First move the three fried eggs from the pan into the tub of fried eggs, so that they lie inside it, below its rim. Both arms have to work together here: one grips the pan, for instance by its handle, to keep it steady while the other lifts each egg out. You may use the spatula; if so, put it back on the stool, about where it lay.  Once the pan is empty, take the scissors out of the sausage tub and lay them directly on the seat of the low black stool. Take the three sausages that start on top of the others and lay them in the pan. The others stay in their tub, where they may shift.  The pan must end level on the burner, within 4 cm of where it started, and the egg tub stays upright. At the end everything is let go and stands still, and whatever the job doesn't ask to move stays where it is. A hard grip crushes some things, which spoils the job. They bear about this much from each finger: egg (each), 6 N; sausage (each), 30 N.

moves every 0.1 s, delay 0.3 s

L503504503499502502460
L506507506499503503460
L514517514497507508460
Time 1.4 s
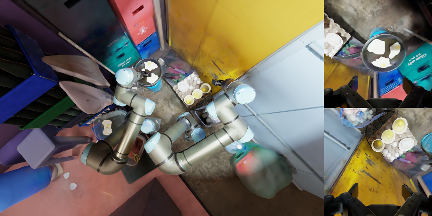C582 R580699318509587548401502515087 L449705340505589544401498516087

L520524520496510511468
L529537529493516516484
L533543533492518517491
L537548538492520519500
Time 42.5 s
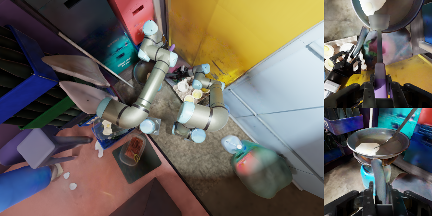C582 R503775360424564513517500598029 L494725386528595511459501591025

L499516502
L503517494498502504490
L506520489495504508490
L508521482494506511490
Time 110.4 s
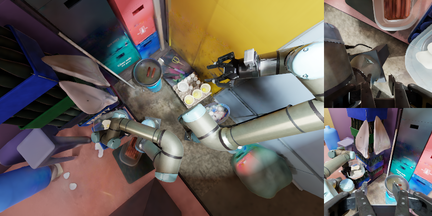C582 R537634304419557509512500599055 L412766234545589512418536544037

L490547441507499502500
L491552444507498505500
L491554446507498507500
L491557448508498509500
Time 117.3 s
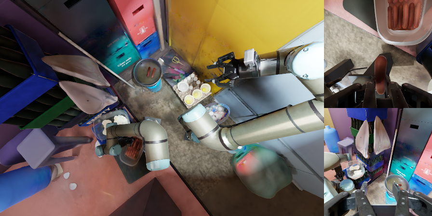C582 R537634304419557509512500599055 L412780218549585517419538545020

L515468565498500509500
L518471565499500510500
L524475565501500510500
L527477565503499510500
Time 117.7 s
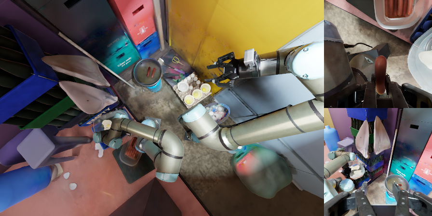C582 R537634304419557509512500599055 L415765240544589513417535543020

L531481565505498508500
L532483565507497507500
L531488567507497505500
L529491568507496505500
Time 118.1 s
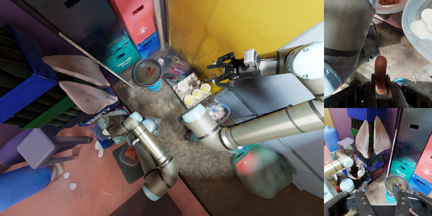C582 R537634304419557509512500599055 L423756264532594514413523543020

L524498570506494505500
L520502571506493505500
L514507572505493506500
L511509573504494507500
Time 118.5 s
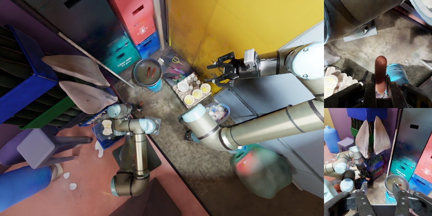C582 R537634304419557509512500599055 L434752289524594524409513540020

L508513573503494507500
L505515573503493506500
L501517572503494503500
L498519572504494502500
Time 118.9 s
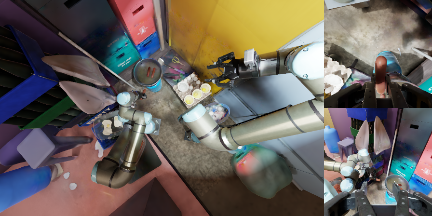C582 R537634304419557509512500599055 L439754315514594531406503533020

L494522571504495501500
L492523570504496500500
L489525568503497498500
L488526567503497497500
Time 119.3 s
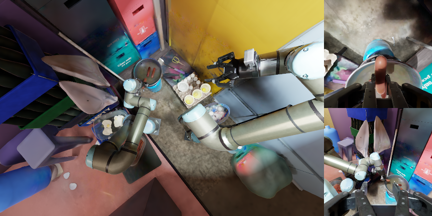C582 R537634304419557509512500599055 L439760341508593536403498526020

L488527557503497497500
L490526548503498498500
L494524527
L497522514
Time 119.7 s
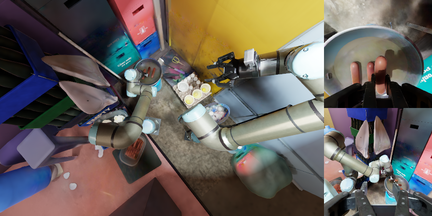C582 R537634304419557509512500599055 L435770366508591540402499521020

L499518502
L500516501
L500509500
L500504500
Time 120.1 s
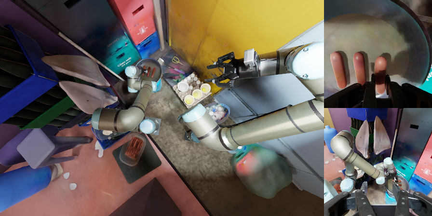C582 R537634304419557509512500599055 L433778376509590542402500520020

hold
hold
L500500499500500500516
L500500499500500500516
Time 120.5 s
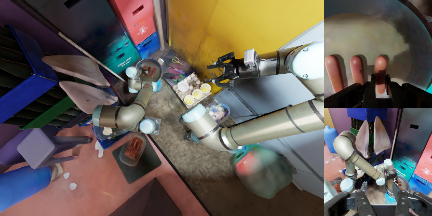C582 R537634304419557509512500599055 L433781376509590543402500520021

L500500499500500500515
hold
hold
hold
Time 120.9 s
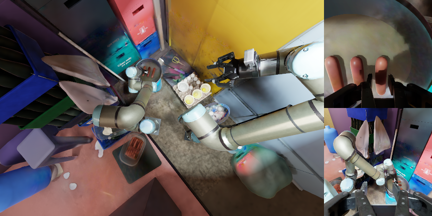C582 R537634304419557509512500599055 L433781376509590542402500520035

hold
L501494500
L501487500
L501471498
L500460497
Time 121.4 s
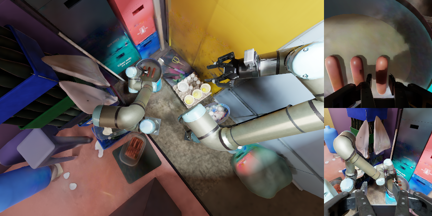C582 R537634304419557509512500599055 L433781376509590542402500520037

L500445489
L501439482
L501440478
L502447480
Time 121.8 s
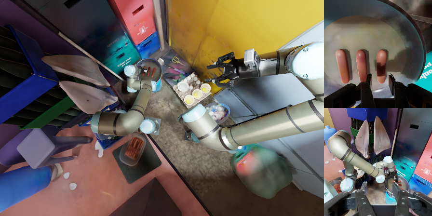C582 R537634304419557509512500599055 L433770375509590542402500520037

L501464487
L501475491
L500490497
L500495499
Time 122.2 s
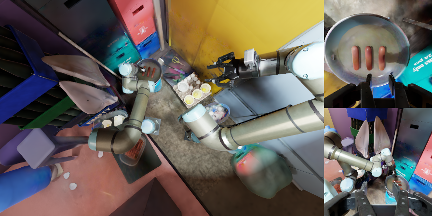C582 R537634304419557509512500599055 L433750367509590542402500520037

hold
hold
hold
hold
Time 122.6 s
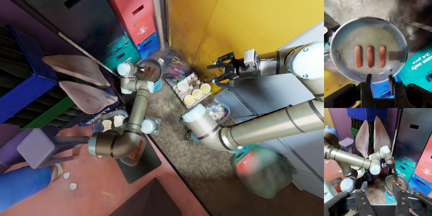C582 R537634304419557509512500599055 L433746366509590543402500520037

hold
hold
hold
hold
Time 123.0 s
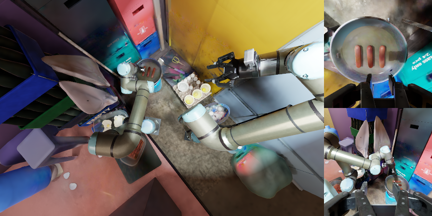C582 R537634304419557509512500599055 L433746366509590542402500520037

hold
hold
hold
hold
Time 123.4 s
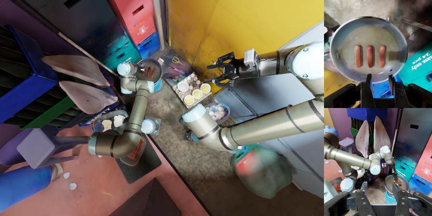C582 R537634304419557509512500599055 L433746366509590543402500520037

hold
hold
hold
hold
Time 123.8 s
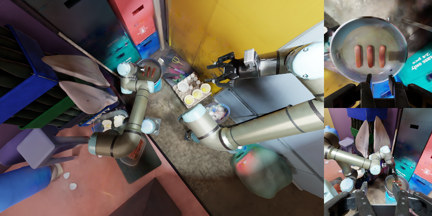C582 R537634304419557509512500599055 L433746366509590543402500520037

done
